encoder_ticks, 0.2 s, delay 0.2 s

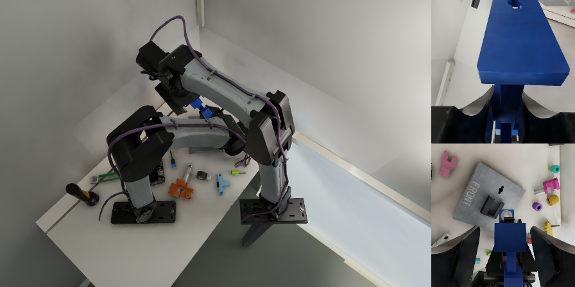R joints 51 107 105 -70 25 8, 295 47 195, 51 -5 -86, 52 -78 35, 64. L joints -62 99 62 -41 -59 78, 289 6 146, 80 31 -51, -53 77 -36, 24. Camera -192 -8 837, 47 -2 -88, -2 -100 1
2624,3262,3248,1251,2334,2142,64,1341,3178,2749,1576,1382,2938,24

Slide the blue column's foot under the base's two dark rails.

2614,3250,3225,1274,2324,2122,24,1341,3178,2749,1576,1382,2938,10
